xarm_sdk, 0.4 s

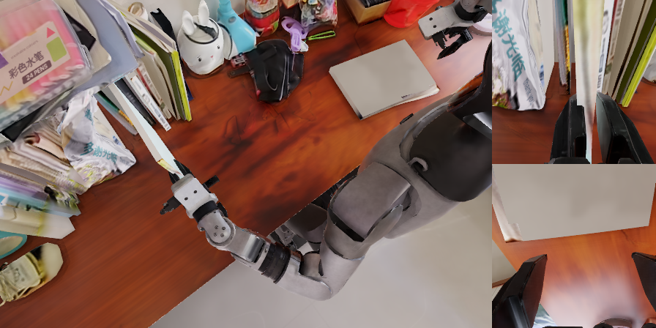R 175 -362 91, 5 -3 -100, 95 -32 6, 67. L 270 327 127, 100 0 -8, 0 -100 2, 10. Camera 34 315 701, 25 -18 -95, -59 -81 0
right.set_servo_cartesian([174.6, -362.2, 91.1, 176.8, 1.0, 71.3])
right.set_gripper_position(700)
left.set_servo_cartesian([270.1, 326.7, 126.7, 163.9, -84.9, 16.1])
left.set_gripper_position(99)

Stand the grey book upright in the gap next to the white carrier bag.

right.set_servo_cartesian([173.6, -369.7, 84.6, 178.0, 3.9, 73.3])
right.set_gripper_position(691)
left.set_servo_cartesian([269.2, 330.6, 131.9, 171.5, -86.4, 8.9])
left.set_gripper_position(0)
